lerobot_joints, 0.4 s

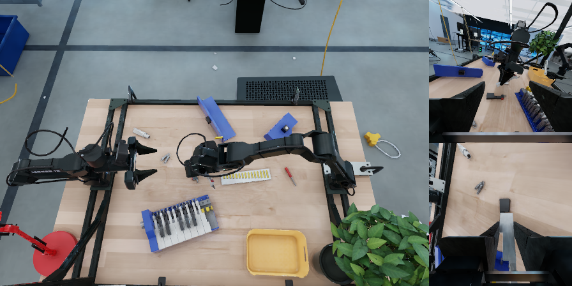R joints -1 125 94 -29 9 70, 36 69 66, 16 50 -85, 32 -84 -44, 23. L joints 4 1 3 -8 -4 -14, 25 226 173, 13 -98 -13, -96 -15 22, 80. Camera -293 -2 1013, 42 2 -91, 1 -100 -2
{"right_j1.pos": -1.0, "right_j2.pos": 124.8, "right_j3.pos": 94.0, "right_j4.pos": -28.6, "right_j5.pos": 8.7, "right_j6.pos": 70.3, "right_grip.pos": 28, "left_j1.pos": 3.8, "left_j2.pos": 1.3, "left_j3.pos": 2.7, "left_j4.pos": -8.2, "left_j5.pos": -3.8, "left_j6.pos": -13.5, "left_grip.pos": 100}

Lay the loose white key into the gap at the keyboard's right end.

{"right_j1.pos": -1.4, "right_j2.pos": 120.1, "right_j3.pos": 90.6, "right_j4.pos": -29.7, "right_j5.pos": -6.7, "right_j6.pos": 94.1, "right_grip.pos": 15, "left_j1.pos": 3.8, "left_j2.pos": 1.3, "left_j3.pos": 2.7, "left_j4.pos": -8.2, "left_j5.pos": -3.8, "left_j6.pos": -13.5, "left_grip.pos": 100}
